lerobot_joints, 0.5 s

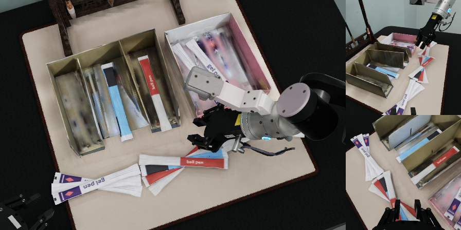R joints 59 54 -75 -107 71 45 3, 433 -71 106, 30 54 -79, 81 -58 -9, 28. L joints -13 88 42 -108 -56 -5 -35, 365 228 147, 40 -79 -47, -89 -46 1, 28. Camera 179 49 1000, 31 -9 -95, -28 -96 0
{"right_j1.pos": 58.6, "right_j2.pos": 53.9, "right_j3.pos": -74.7, "right_j4.pos": -106.7, "right_j5.pos": 71.1, "right_j6.pos": 45.5, "right_j7.pos": 3.1, "right_grip.pos": 38, "left_j1.pos": -12.5, "left_j2.pos": 87.7, "left_j3.pos": 42.4, "left_j4.pos": -108.0, "left_j5.pos": -56.1, "left_j6.pos": -5.2, "left_j7.pos": -35.3, "left_grip.pos": 39}

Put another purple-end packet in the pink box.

{"right_j1.pos": 62.4, "right_j2.pos": 46.7, "right_j3.pos": -80.7, "right_j4.pos": -100.4, "right_j5.pos": 59.3, "right_j6.pos": 39.8, "right_j7.pos": 20.1, "right_grip.pos": 39, "left_j1.pos": -12.5, "left_j2.pos": 87.7, "left_j3.pos": 42.4, "left_j4.pos": -108.0, "left_j5.pos": -56.1, "left_j6.pos": -5.2, "left_j7.pos": -35.3, "left_grip.pos": 38}
